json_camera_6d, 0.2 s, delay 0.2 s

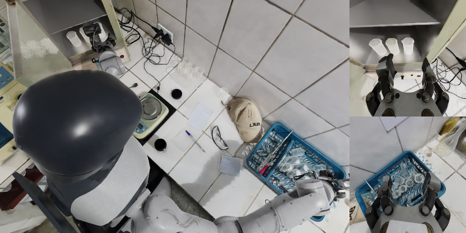R 648 267 757, 80 1 60, 17 95 -25, 83. L -362 -389 917, -40 -76 52, 91 -38 14, 70. Camera 1016, 0 -33 -94
{"right": {"position": [0.648, 0.267, 0.757], "rotation": [0.571, -0.303, -0.763, 0.174, 0.953, -0.249], "gripper": 0.083}, "left": {"position": [-0.362, -0.389, 0.917], "rotation": [-0.095, -0.530, -0.842, 0.913, -0.384, 0.138], "gripper": 0.070}}

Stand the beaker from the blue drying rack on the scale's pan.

{"right": {"position": [0.671, 0.353, 0.800], "rotation": [0.639, -0.255, -0.726, 0.009, 0.946, -0.325], "gripper": 0.082}, "left": {"position": [-0.362, -0.389, 0.917], "rotation": [-0.094, -0.531, -0.842, 0.913, -0.383, 0.139], "gripper": 0.070}}
